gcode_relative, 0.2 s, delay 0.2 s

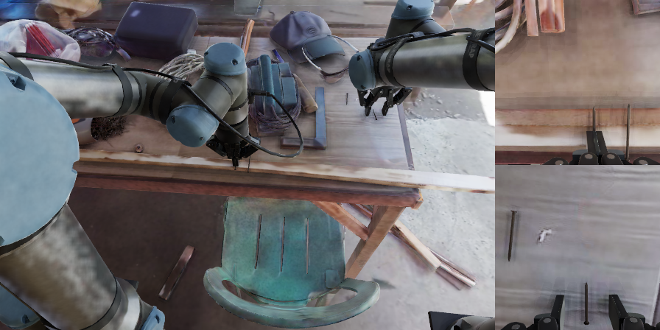R 603 -243 18, -1 0 -100, 12 -99 0, 43. L 383 124 49, 0 0 -100, 1 -100 0, 2. Camera -108 0 759, 56 11 -82, 11 -99 -5

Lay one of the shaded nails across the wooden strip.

T1 G91 G1 X0.1 Y0.0 Z0.3 A0.0 B0.0 C0.0 S43.9
T2 G91 G1 X0.0 Y0.0 Z0.0 A0.0 B0.0 C0.0 S0.0
